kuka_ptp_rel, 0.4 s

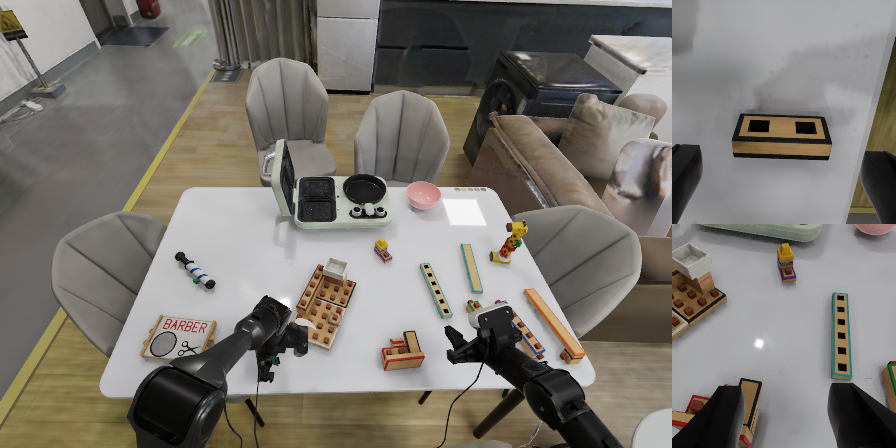R joints 15 42 -33 0 30 0, 239 -217 222, 78 23 -58, 28 -96 0, 43. L joints -26 93 -52 10 56 64, 252 222 60, 1 18 -98, -100 4 0, 84. Camera -74 79 875, 69 -4 -73, -3 -100 2

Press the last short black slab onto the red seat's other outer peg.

R: GRIP(43.7)
L: PTP_REL {A1 0.56, A2 1.97, A3 2.74, A4 0.60, A5 -4.70, A6 -0.47}
L: GRIP(83.7)
